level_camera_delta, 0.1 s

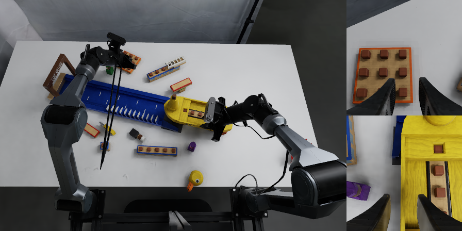R 135 734 278, -54 83 11, 22 1 97, 28. L -186 756 577, 31 77 55, 88 -1 -48, 25. Camera 851, 2 92 38, 100 -2 0

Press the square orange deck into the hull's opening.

R500500500500500500501 L497514504501499500501
